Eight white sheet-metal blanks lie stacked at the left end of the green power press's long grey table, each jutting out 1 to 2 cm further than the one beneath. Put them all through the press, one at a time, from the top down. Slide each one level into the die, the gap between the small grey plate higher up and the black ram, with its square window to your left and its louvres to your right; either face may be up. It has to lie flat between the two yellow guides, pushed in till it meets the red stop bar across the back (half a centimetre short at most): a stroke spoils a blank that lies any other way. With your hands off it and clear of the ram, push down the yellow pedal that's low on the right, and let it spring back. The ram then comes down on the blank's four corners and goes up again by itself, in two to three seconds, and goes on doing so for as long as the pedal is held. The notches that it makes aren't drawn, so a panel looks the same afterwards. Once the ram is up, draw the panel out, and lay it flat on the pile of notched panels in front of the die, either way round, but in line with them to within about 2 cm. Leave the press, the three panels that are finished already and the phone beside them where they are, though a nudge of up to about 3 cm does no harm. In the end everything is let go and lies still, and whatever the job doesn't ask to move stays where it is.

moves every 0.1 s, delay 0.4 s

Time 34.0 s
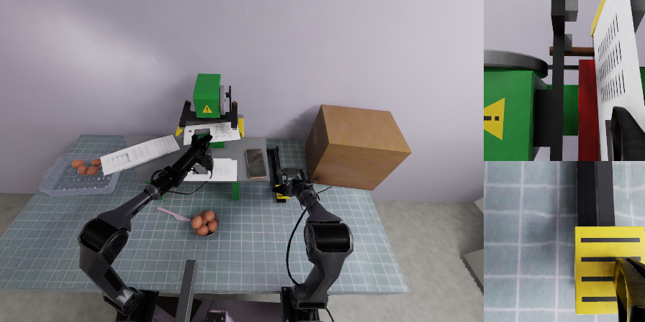C551 R556705373502586550600496502000 L471643405548500588506600496002

L497508507498499503499
L497509505498499503499
L496508504499499503532
L495509504499499503532
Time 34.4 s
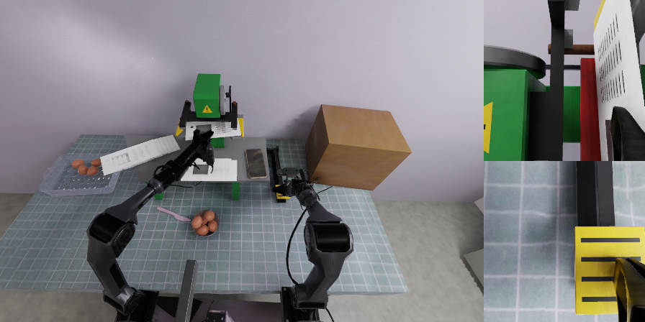C551 R556705373502586550600496502000 L471643412549500587506600496002

L495509495498499503521
L496509486498499502500
L497509467
L498504451
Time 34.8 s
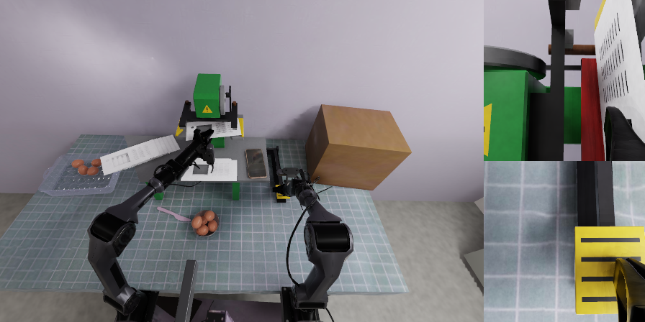C551 R556705373502586550600496502000 L471643412549500587505600497021

L500500452
L500499461
L500500477
L500502488
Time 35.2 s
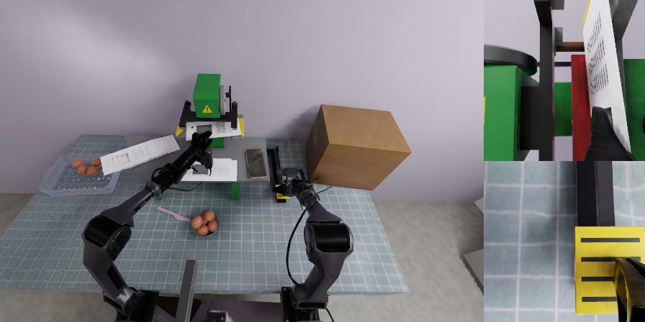C551 R556705373502586550600496502000 L469646406548503588503600494032

L500503494
L501503495
L501503496
L501503496
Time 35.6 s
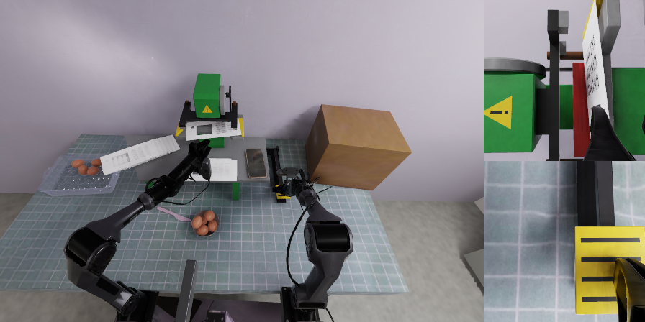C551 R556705373502586550600496502000 L469644396548502587504600495032

L501502497
L500501498
hold
hold
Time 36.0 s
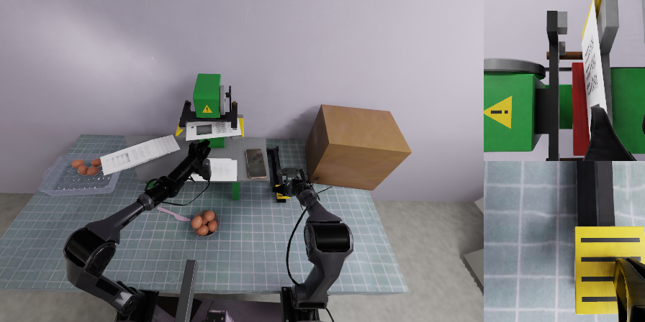C551 R556705373502586550600496502000 L469645395548502587503600495032

hold
hold
L502500505500498500500
L503499509500496499500
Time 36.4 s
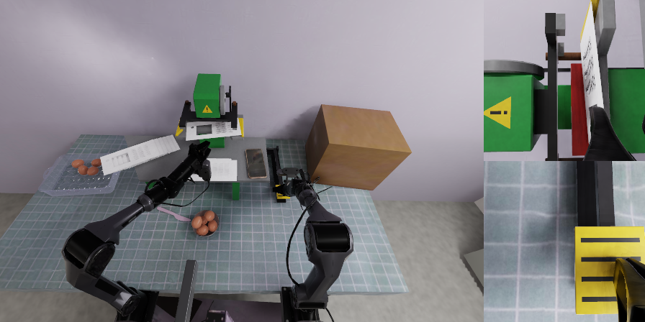C551 R556705373502586550600496502000 L469645394549503587503600495032

L507497519500493498500
L510497529500491496500
L510498531499491497500
L509500530499492498500
L508501523499495499500
L507502518
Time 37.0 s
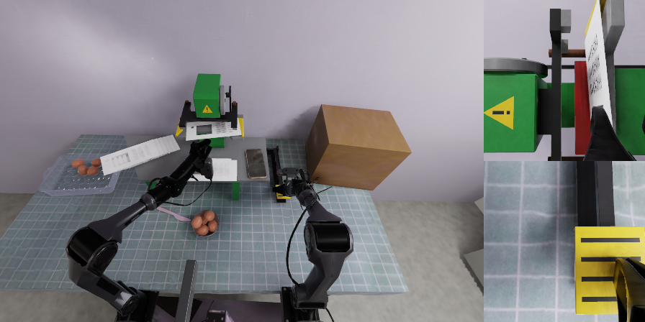C551 R556705373502586550600496502000 L470644397544501590505600496032

L506503511
L505504507
L504505504
L504505503
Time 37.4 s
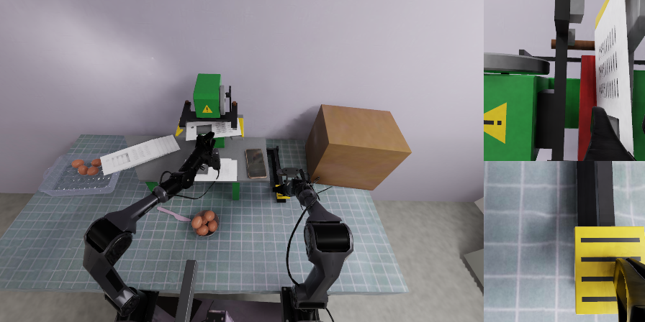C551 R556705373502586550600496502000 L472643405537500593508600497032

L504505503499501501468
L504505503499501501468
L503505503499501501483
L502502501
